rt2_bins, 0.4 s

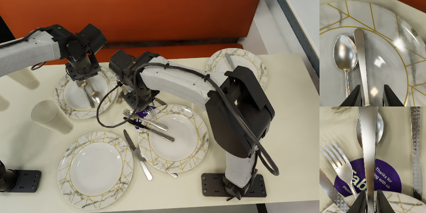R 259 -64 80, 13 11 -98, 71 -70 1, 12. L 380 150 80, 27 19 -94, 49 -87 -4, 23. Camera -47 -145 688, 44 2 -90, 2 -100 -2

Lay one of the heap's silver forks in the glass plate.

0 90 153 127 131 126 180 255 137 91 124 127 128 79 167
